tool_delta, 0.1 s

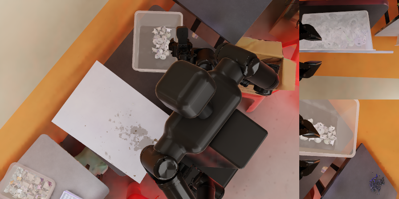R 137 1835 561, -4 76 64, 100 0 6, 47. L 53 1876 35, -81 2 59, -1 -100 1, 45. Camera 2018, 0 99 15, 100 0 0

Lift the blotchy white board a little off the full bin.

R490488491512500486499 L500503534499500500486
